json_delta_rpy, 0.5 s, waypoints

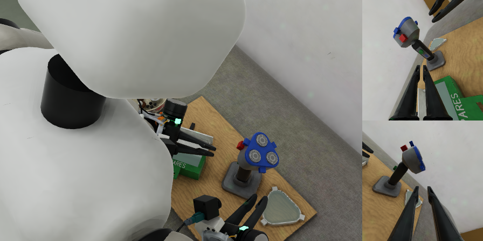R 248 -99 115, 96 28 -1, 22 -74 63, 15. L 257 42 87, 63 -75 -21, -63 -33 -70, 0. Camera -46 -261 819, 34 44 -83, 79 -61 0

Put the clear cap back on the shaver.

{"right": {"position": {"x": -32.0, "y": -10.5, "z": -44.0}, "rotation": {"roll": 13.7, "pitch": 25.7, "yaw": -16.7}, "grip": 0.31}, "left": {"position": {"x": -0.1, "y": 0.2, "z": -0.1}, "rotation": {"roll": 0.0, "pitch": 0.0, "yaw": -0.1}}}
